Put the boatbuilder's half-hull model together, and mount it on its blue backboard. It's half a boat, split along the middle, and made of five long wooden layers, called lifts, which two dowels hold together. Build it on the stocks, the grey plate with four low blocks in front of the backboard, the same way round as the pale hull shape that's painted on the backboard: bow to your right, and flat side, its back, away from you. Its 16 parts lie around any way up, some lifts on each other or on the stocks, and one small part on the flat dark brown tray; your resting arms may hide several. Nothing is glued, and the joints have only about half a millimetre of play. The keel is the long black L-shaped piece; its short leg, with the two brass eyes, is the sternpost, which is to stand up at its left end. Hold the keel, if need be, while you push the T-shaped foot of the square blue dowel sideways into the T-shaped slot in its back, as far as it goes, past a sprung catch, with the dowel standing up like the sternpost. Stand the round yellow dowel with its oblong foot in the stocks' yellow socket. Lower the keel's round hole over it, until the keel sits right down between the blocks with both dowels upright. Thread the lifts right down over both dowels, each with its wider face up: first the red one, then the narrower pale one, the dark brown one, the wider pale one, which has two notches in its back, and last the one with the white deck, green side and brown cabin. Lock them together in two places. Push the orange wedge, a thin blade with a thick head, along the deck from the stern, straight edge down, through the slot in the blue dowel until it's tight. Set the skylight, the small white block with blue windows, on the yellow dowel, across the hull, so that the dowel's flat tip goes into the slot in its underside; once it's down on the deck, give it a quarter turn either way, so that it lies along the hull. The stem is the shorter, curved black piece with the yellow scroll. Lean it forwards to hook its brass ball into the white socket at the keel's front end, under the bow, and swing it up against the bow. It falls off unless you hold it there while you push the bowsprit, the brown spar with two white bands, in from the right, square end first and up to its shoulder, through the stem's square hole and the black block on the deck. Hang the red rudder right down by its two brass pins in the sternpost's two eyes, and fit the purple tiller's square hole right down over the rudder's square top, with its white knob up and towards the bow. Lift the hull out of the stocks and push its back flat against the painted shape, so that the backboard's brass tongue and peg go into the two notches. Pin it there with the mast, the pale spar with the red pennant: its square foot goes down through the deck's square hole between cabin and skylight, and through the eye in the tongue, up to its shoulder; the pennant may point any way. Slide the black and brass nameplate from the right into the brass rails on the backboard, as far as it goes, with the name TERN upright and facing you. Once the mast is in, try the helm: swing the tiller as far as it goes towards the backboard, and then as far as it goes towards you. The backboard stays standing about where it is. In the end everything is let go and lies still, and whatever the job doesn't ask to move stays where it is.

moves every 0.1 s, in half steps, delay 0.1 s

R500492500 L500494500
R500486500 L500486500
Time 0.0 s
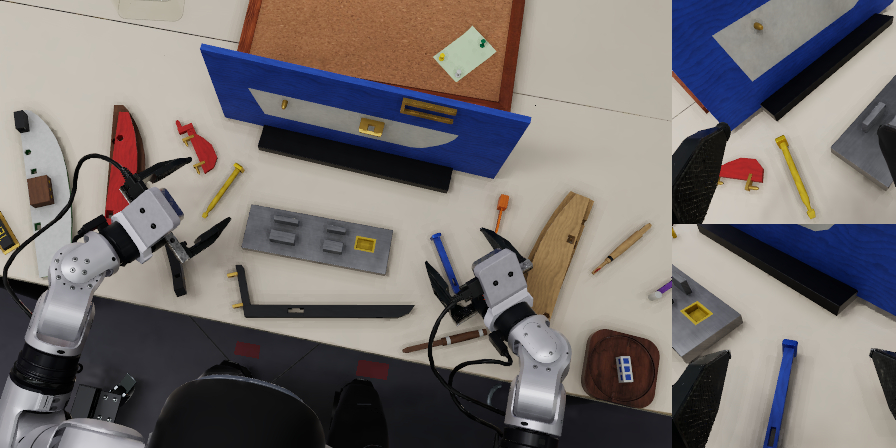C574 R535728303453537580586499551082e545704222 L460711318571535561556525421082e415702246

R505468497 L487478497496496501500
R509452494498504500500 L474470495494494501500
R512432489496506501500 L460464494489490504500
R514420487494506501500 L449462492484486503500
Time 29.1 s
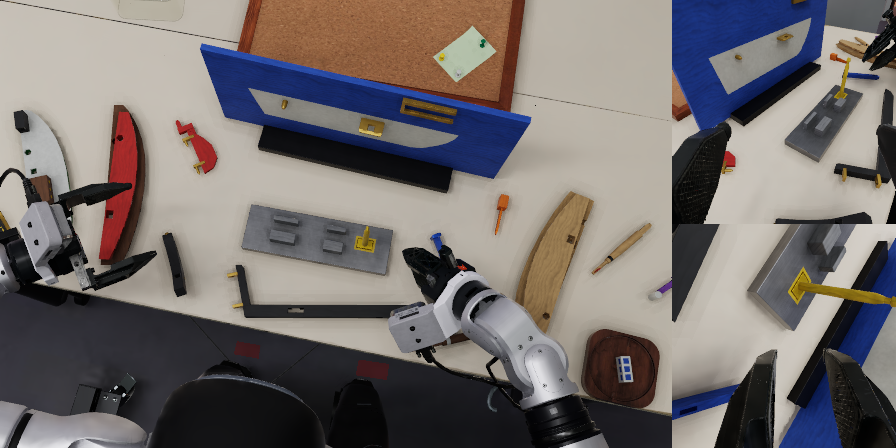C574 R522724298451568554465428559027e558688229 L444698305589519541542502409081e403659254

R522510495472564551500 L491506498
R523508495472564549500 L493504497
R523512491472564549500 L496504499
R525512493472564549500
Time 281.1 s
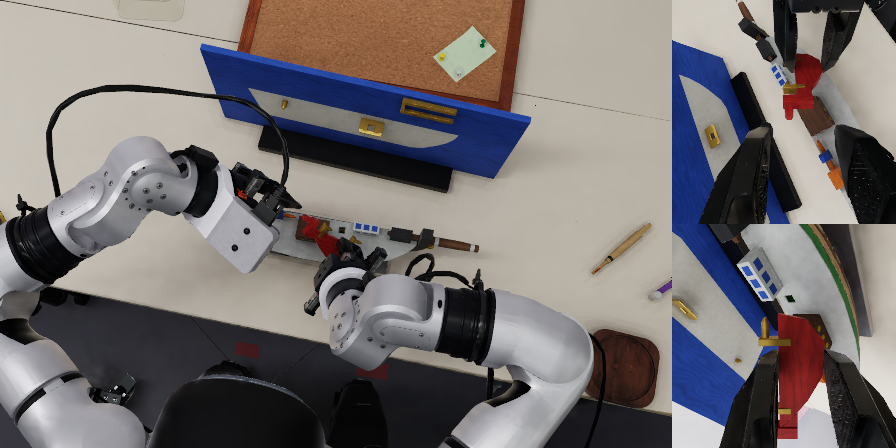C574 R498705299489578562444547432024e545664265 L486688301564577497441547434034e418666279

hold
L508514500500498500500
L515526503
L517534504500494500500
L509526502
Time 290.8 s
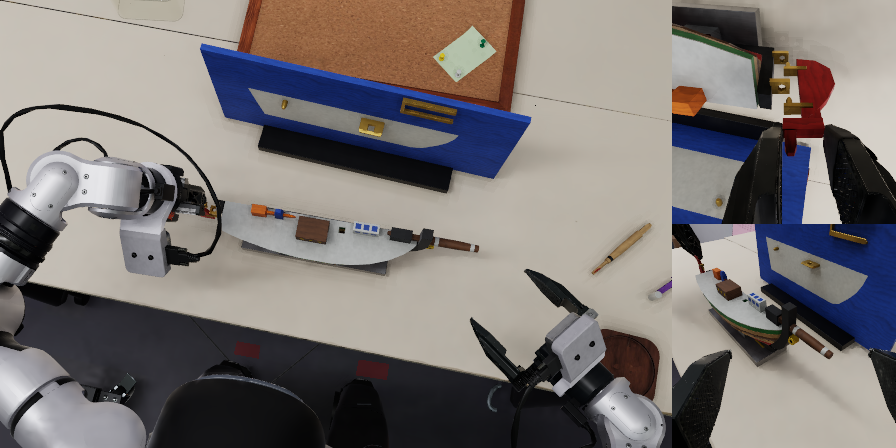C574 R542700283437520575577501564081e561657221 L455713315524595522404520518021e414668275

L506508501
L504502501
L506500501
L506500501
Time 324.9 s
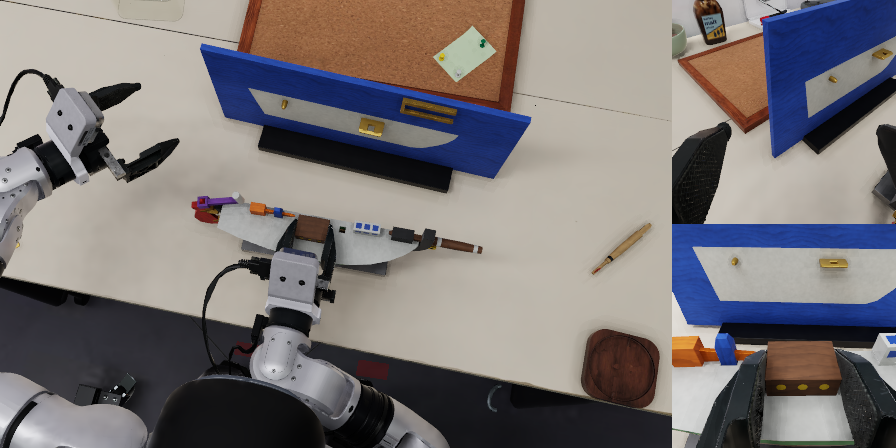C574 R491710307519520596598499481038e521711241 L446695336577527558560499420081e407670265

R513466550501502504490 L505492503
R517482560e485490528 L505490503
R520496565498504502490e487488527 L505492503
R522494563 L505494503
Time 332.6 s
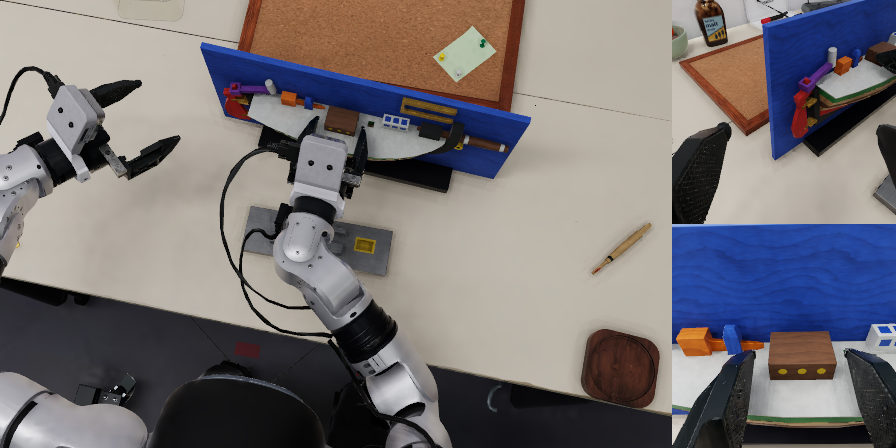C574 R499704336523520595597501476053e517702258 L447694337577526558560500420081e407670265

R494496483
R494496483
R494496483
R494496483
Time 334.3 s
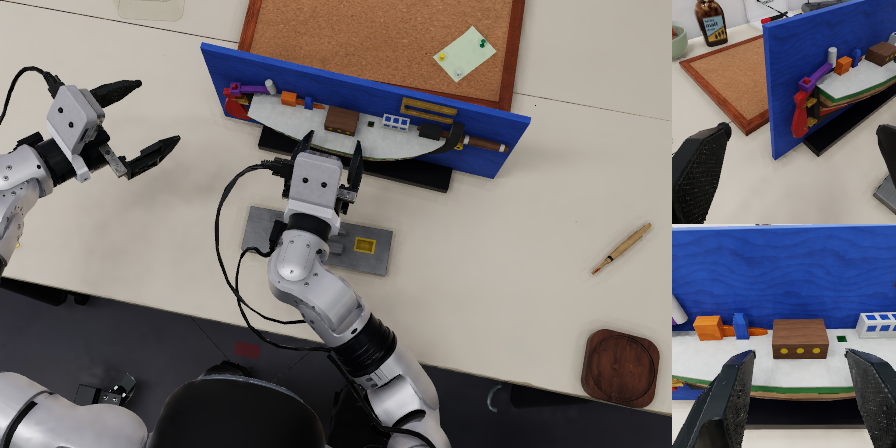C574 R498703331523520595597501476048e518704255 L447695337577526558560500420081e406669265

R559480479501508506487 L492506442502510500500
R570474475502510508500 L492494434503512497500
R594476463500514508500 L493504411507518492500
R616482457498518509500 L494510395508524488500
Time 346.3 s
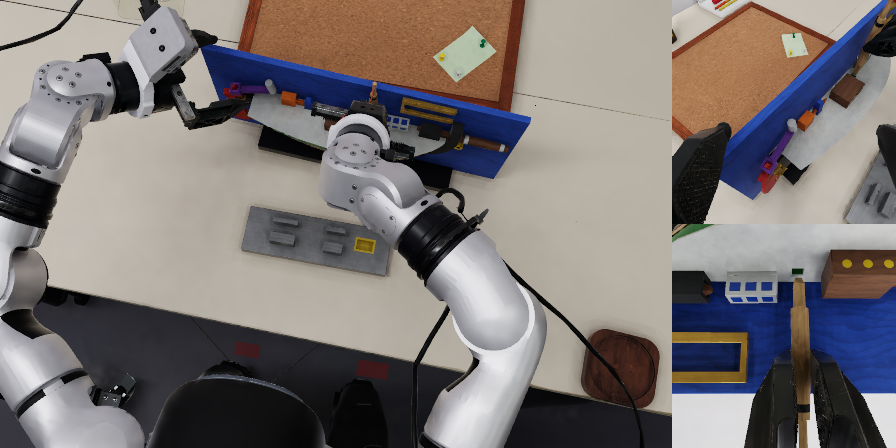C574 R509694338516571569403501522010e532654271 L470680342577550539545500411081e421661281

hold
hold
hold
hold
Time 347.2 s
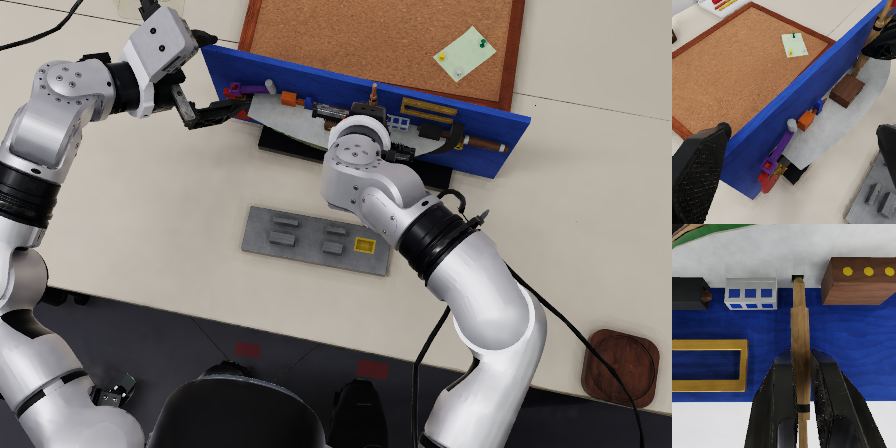C574 R509695338515571569402500522010e532655271 L470680342577550539545500411081e421661281

R498506500
R498506500
R498506498
R498508500
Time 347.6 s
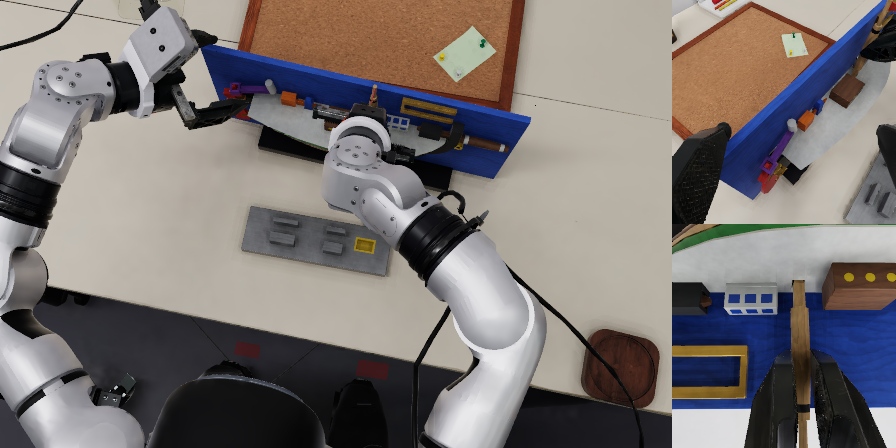C574 R510696338515571569402500522010e532655271 L470680342577550539545500411081e421661281

R498510498
R498512498
R498514498
R498512498
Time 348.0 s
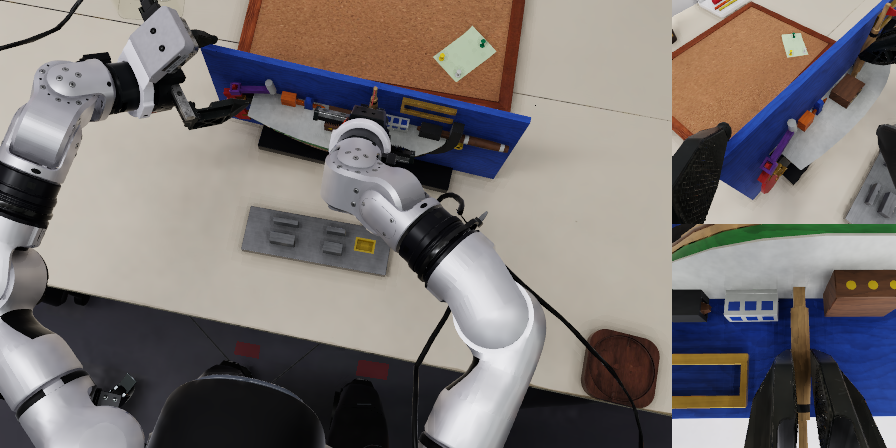C574 R510697338515571569402500522010e532656271 L470680342577550539545500411081e421661281

R498512498
R498512498
R498512498
R498510498
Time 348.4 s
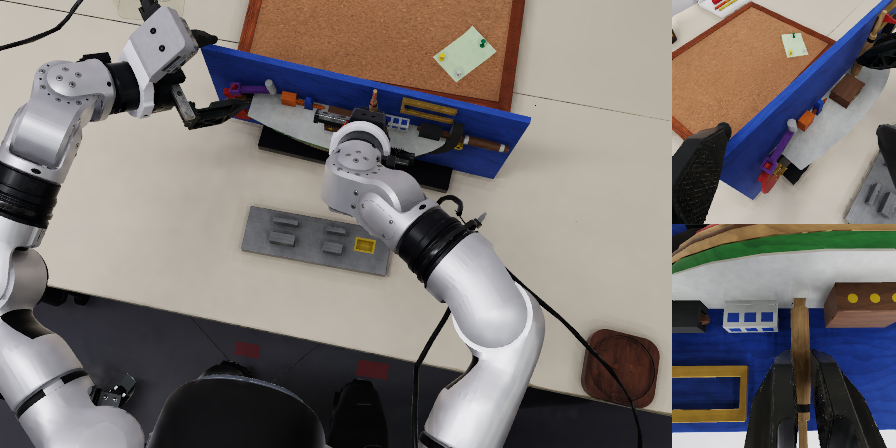C574 R510699338515571569402500522010e532657271 L470680342577550539545500411081e421661281

R496512499
R498510498
R496510499
R498506498
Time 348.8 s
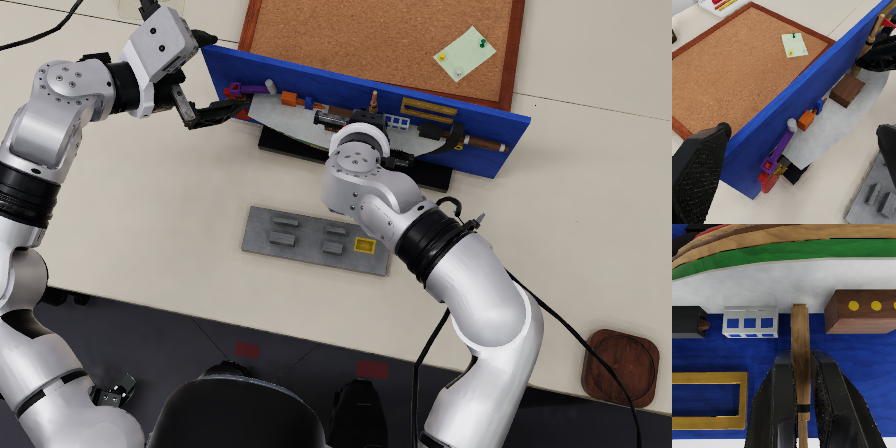C574 R510700338516571569402500522010e532657272 L470680342577550539545500411081e421661281

R498504498
R498502498
R496502499
R498502498
R498502498
R498502498
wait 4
R498502498500498500514
R498502498500498500513
R502500500500500500510
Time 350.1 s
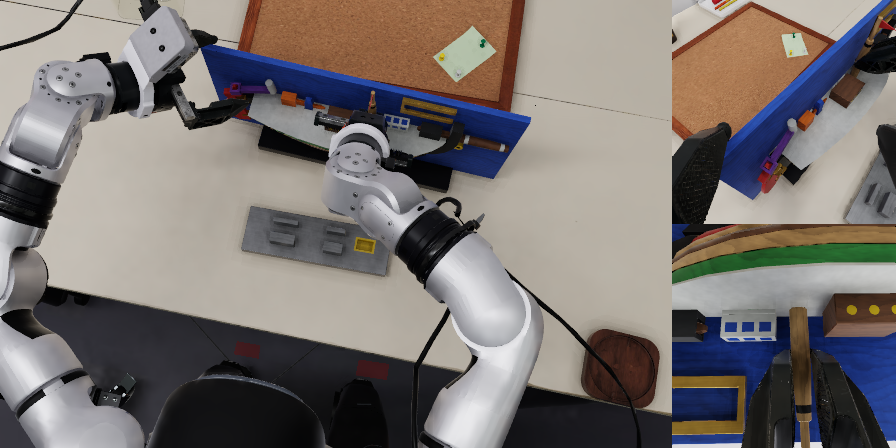C574 R509701338514571569402499521016e532658272 L470680342577550539545500411081e421661281

R507496503
R507496503
R505496503
R503496503
R502496502
R499492496
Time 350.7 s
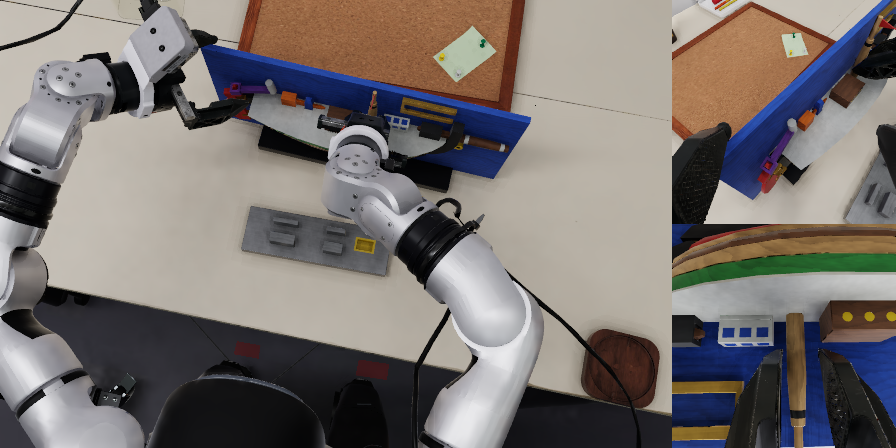C574 R509701338514571569402499521021e532658272 L470680342577550539545500411081e421661281

R496490493
R492482483
R489474478
R489472476
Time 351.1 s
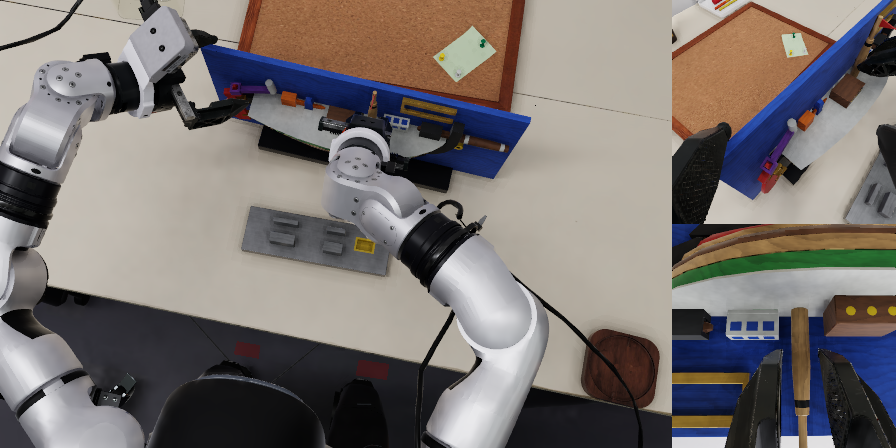C574 R510699337515570569402500521021e533657271 L470680342577550539545500411081e421661281

R486476474
R490486482
R492494490
R493498495
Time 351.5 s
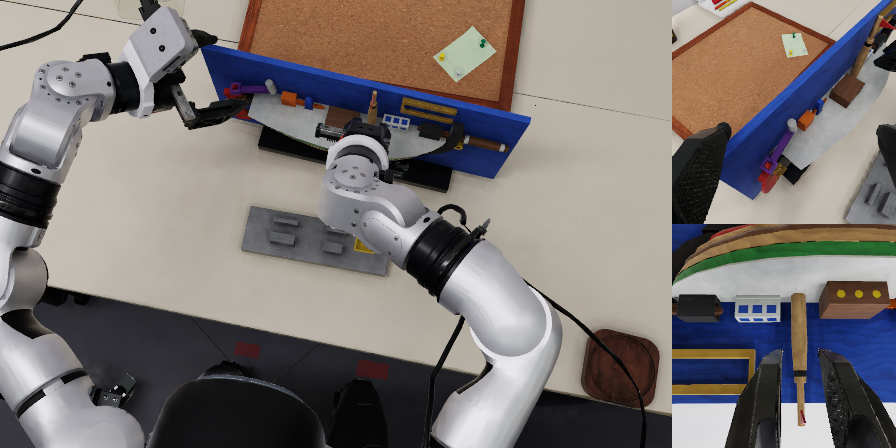C574 R509696333515570569402500521021e535655270 L470680342577550539545500411081e421661281

R493498497
R494498499
R494498499
R496498499
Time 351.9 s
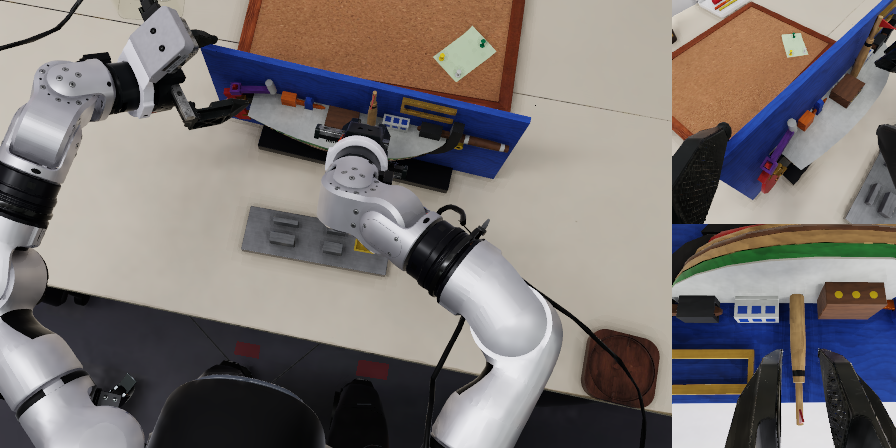C574 R508696333515571569402500521021e535655270 L470680342577550539545500411081e421661281

hold
hold
hold
hold
R507508492496502509540 L483508497500490500460
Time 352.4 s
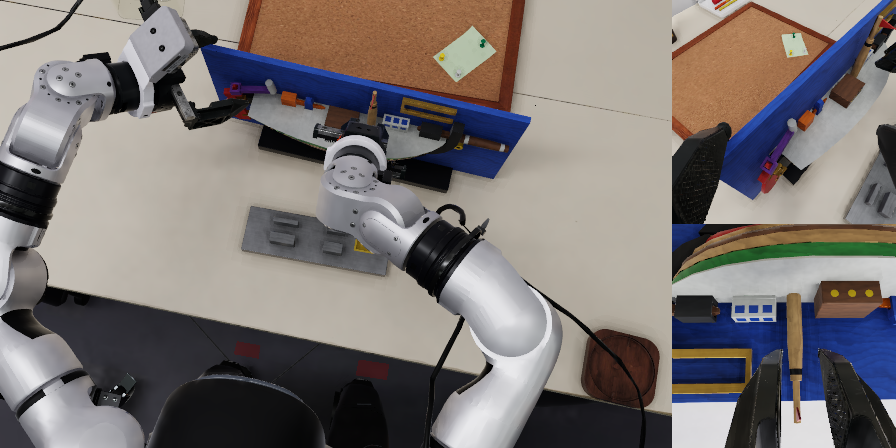C574 R508695333514571569402499521021e536655269 L470680342577550539545500411081e421662280

R512514487490506519540 L464514493500478500460
R518522480484510530540 L442520488500466498467
R519528475479512537527 L435520485501460496486
R527530466474516553514 L419540476503452497500
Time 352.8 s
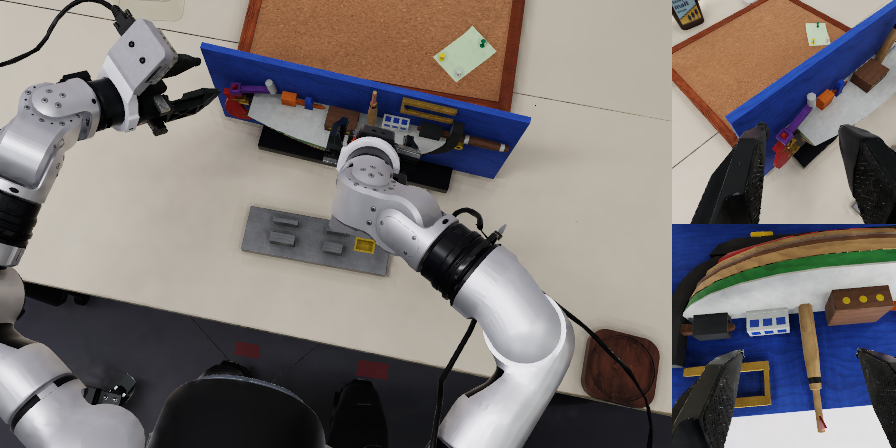C574 R511697331510576564404490526072e539655267 L461684342569551551559501419037e415662275

R530528457473520565500 L407556469504446501500
R534518448472526571500 L404568461504442501500
R527508445475526573500 L414564463506442499500
R520500442475528573500 L417568456505442493500
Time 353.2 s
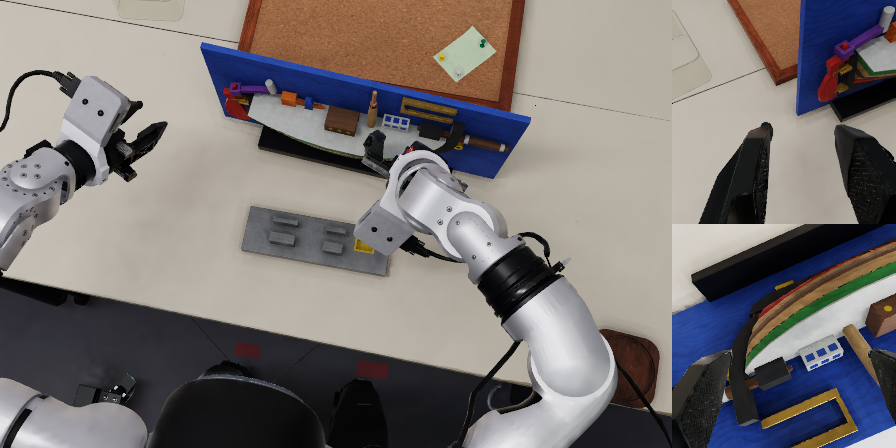C574 R519702324489585552419463544080e549658260 L443698335546554571582504444034e405662262

R520496441475528573500 L408570454505440493500
R520490441475530573500 L399564448507436492500
R518490441475530573500 L394562443505432495500
R515490444475530575500 L388560434503428495500
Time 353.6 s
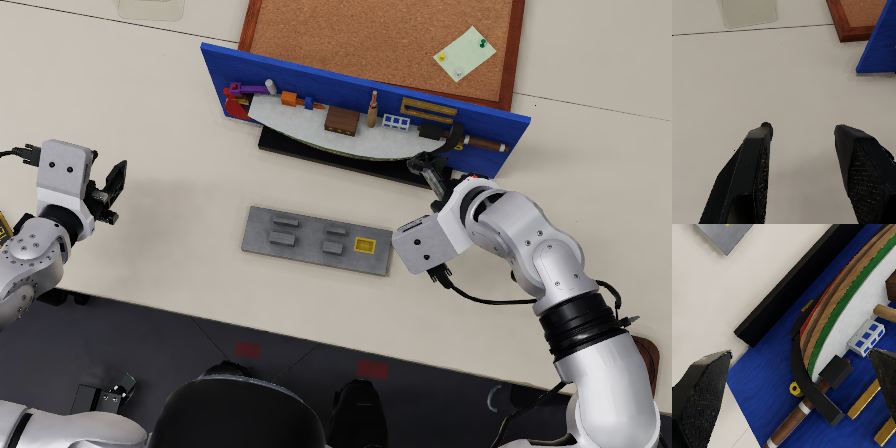C574 R526702313464582544451444566080e557660249 L427711327518552584597502477034e403659255

R509492447477530574500 L386562426503426497500
R512492452479532576500 L384566418502424498500
R519492457479536574500 L387570412500426498500
R522494459481538574500 L400560415498438500500
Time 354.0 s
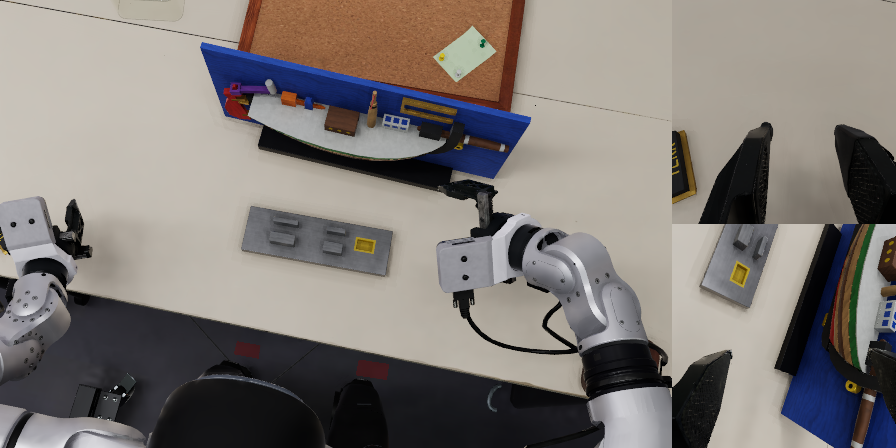C574 R530702304440568542491442581080e561661239 L408722315482550585597498522034e402664253

R526498458481540574500 L412552421497446505500
R527498453481542572500 L431536437497460507500
R531496453482544571500 L448530448497472505500
R532492448482546569500 L468518464495486505500
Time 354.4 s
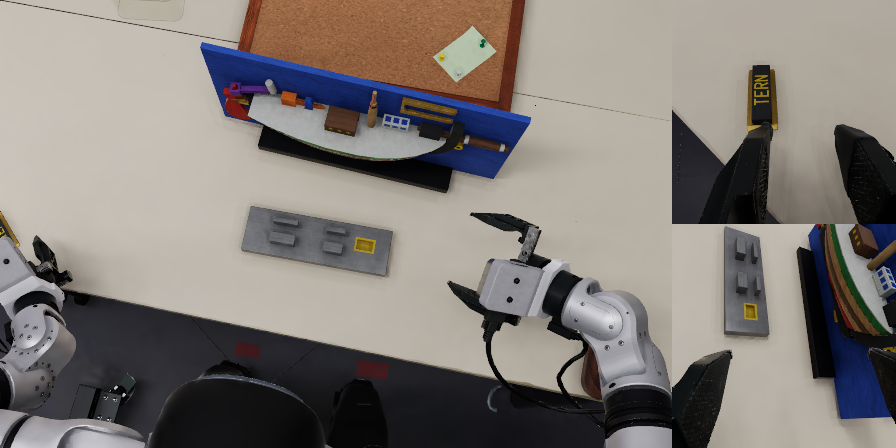C574 R534703295428547551533458585080e562661231 L395729304457550576586497551034e401671250

R529490445482546569500 L480514476493494504500
R532488448482544559500 L488510480493498504500
R531488454484542550500 L490510480493498504500
R525494466486534538500 L490510482493500506500
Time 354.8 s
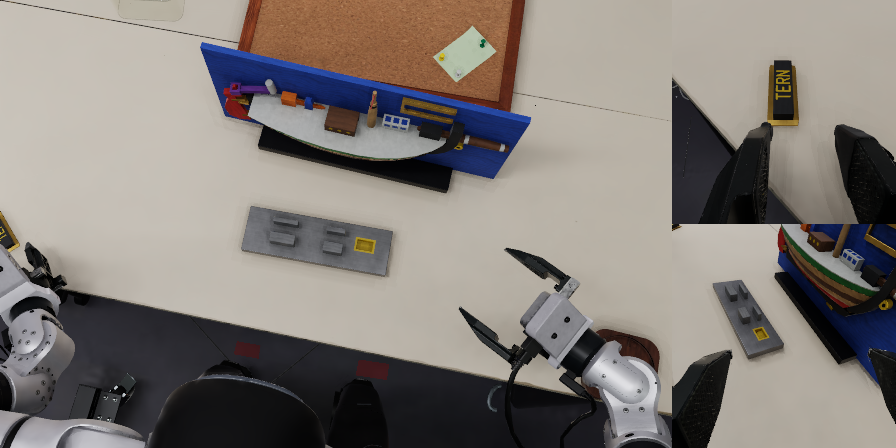C574 R539701287430526566565485574080e562659224 L393730303454549574584497554034e401672250

R521498473488526529500 L490510482493500504500
R512504481491514516500 L493506487495500503500
R509508486493508508500 L496504491
R506510489495504503500 L497502497
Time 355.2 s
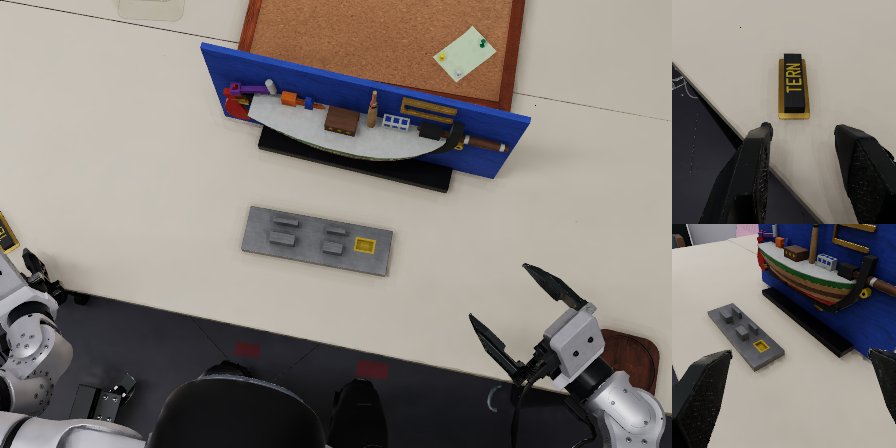C574 R542699284435518574575498566080e561657222 L392731301453550573584499555034e401672249

R506510489494504501500
R504512491494504501500
R504512491494504501500
R503508493
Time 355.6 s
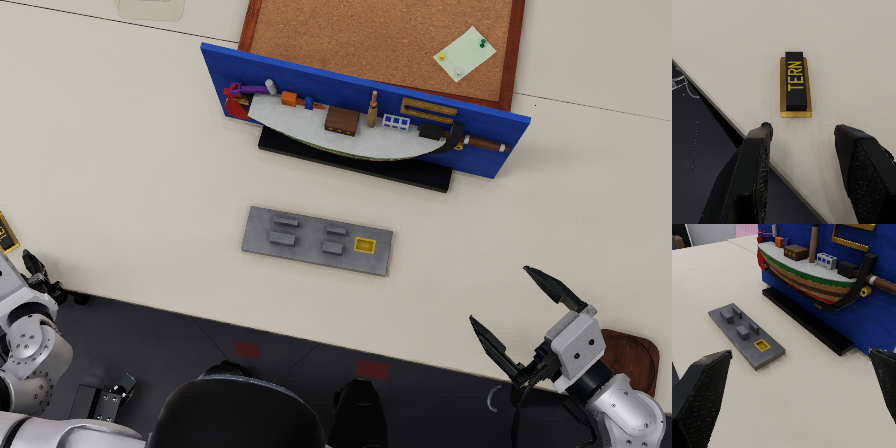C574 R542699283436519574576499566080e561657222 L392731301453550572584500555034e401672249

R501504496
R502502498
hold
hold
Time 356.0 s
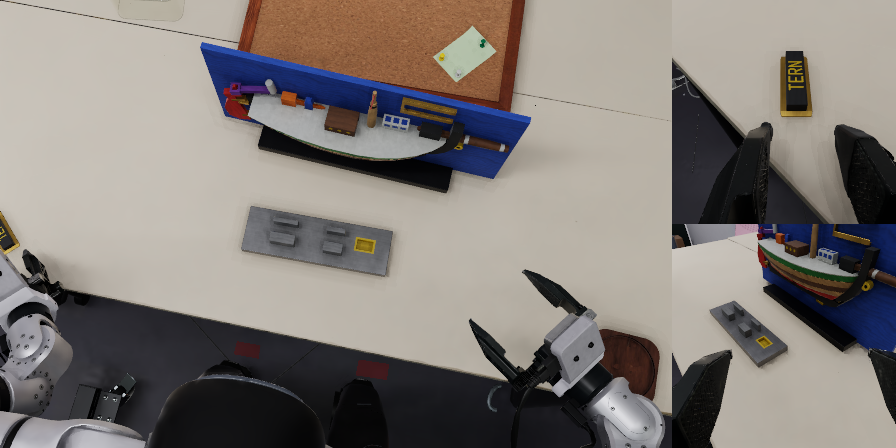C574 R542700283436519574576500565080e561657221 L392731301453551572584500555034e401672249

hold
L492506512
L484510520
L481514525
L487512515
L491512514498498498500
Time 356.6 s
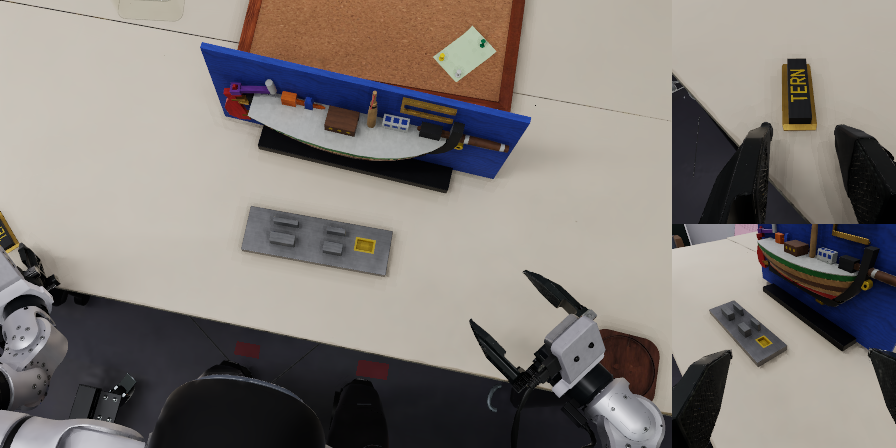C574 R542700283436520574576500565080e561657221 L390733303453550572584501554034e401673250

L493510514
L493510516
L492510512
L493508514e499518488
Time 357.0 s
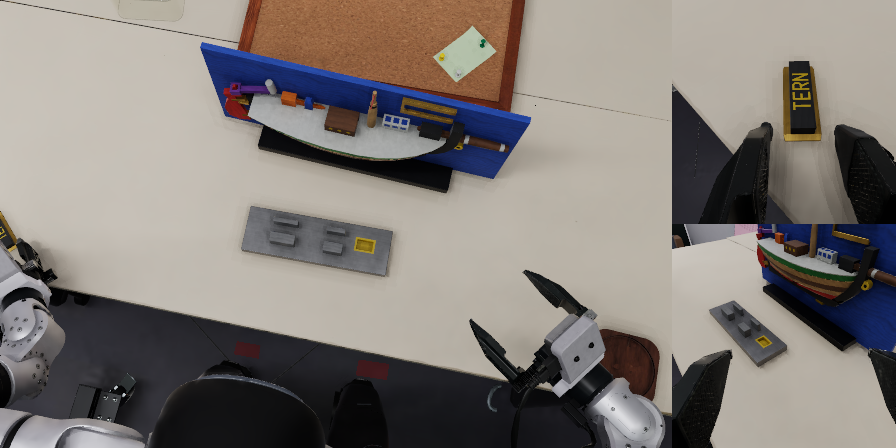C574 R542700283436520574576500565080e561657221 L388734305452551571584502555034e401674250

L493510514e499520486
L498502519
L500494520
L502496510
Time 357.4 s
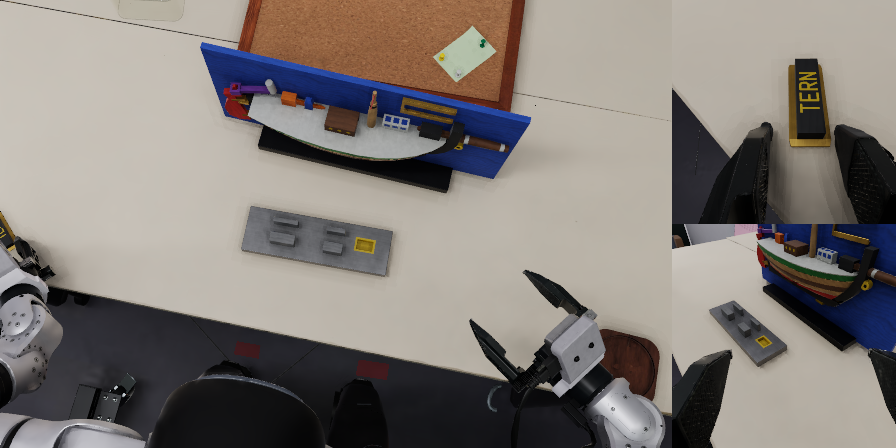C574 R542700283436520574576500565080e561657221 L387736307452552570583502556034e401676249

L504498507
L503498505
L503498505504500499466
L503498505502500500466
